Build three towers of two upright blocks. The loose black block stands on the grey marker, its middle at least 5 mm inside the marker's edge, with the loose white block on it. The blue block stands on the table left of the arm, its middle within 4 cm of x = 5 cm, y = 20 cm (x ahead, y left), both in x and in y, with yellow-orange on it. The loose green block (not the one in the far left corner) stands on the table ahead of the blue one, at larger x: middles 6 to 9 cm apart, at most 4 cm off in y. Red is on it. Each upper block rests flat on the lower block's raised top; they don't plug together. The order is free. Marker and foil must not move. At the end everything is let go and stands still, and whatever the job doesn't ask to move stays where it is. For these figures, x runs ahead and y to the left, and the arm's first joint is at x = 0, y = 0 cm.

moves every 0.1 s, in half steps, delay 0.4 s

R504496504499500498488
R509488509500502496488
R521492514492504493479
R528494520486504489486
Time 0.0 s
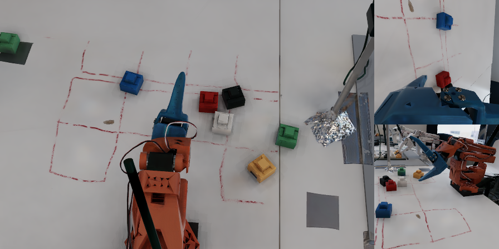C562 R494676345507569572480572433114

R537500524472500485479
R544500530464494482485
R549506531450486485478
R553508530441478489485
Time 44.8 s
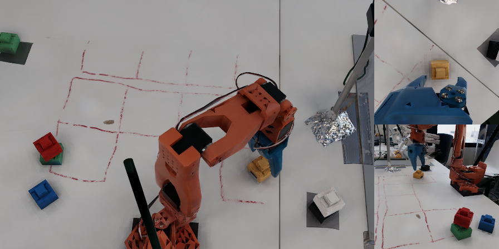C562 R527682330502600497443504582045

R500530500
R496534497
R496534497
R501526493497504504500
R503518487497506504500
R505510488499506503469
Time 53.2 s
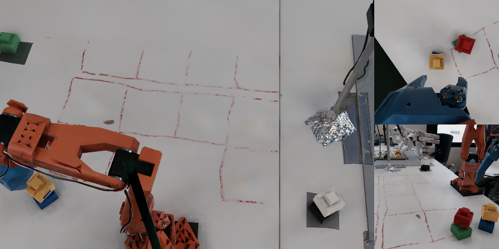C562 R445666316490599505441497419046

hold
hold
hold
hold
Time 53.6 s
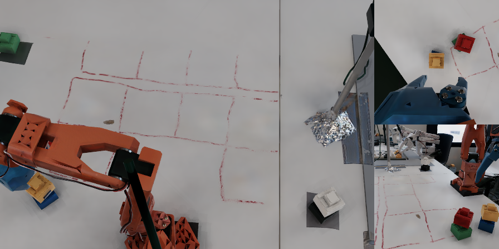C562 R445666316490599504441498419046

hold
hold
hold
hold
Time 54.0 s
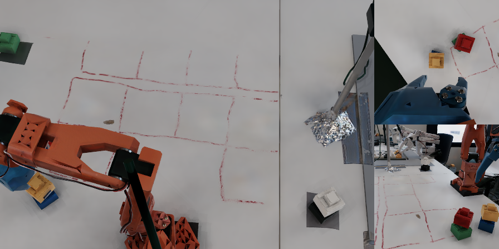C562 R445666316491599504441498419046

hold
hold
hold
hold
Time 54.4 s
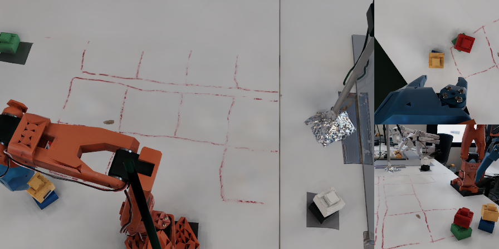C562 R445666316491599504441498419046

done
